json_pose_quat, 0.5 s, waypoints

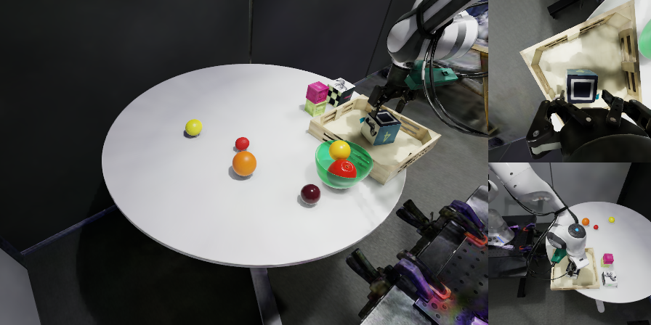R 509 -300 96, -1 1 -100, 38 92 0, 88. Camera 215 512 603, 55 -45 -70, -62 -78 1
{"arm": {"position": [0.509, -0.300, 0.096], "rotation": [0.007, -0.195, -0.981, -0.003], "gripper": 0.088}}

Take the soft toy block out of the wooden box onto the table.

{"arm": {"position": [0.509, -0.300, 0.057], "rotation": [-0.002, -0.194, -0.981, -0.001]}}
